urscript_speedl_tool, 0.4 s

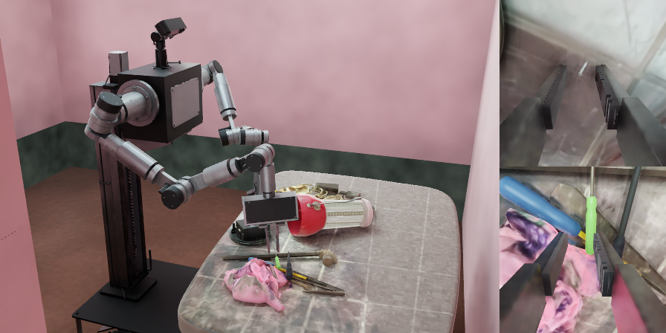R 72 790 1434, 9 100 -1, 99 -9 7, 21. L 38 848 1775, -5 100 0, -10 0 99, 23. Camera 862, 0 34 94, 100 0 0

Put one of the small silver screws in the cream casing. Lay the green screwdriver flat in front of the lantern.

speedl(in_tool([0.006, 0.003, 0.016, -0.01, 0.00, 0.00]), a=5) # right
rq_move(197) # right
speedl(in_tool([-0.001, 0.000, 0.004, 0.01, 0.01, 0.00]), a=5) # left
rq_move(207) # left
